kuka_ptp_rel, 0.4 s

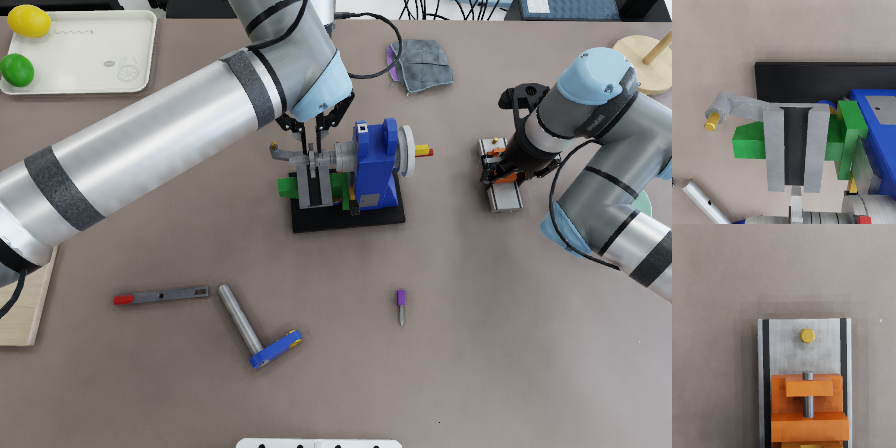R joints 49 -64 77 -70 122 47, 573 -350 19, 0 0 -100, 7 -100 0, 57. L joints -47 -166 -47 -64 -145 -39, 553 12 193, -52 -4 -85, 9 -100 -1, 18. Camera 211 -16 774, 34 -2 -94, 0 -100 1

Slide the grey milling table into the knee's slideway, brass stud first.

R: PTP_REL {A1 0.42, A2 -0.10, A3 1.33, A4 -1.50, A5 0.22, A6 -0.38}
R: GRIP(16.2)
L: GRIP(18.7)
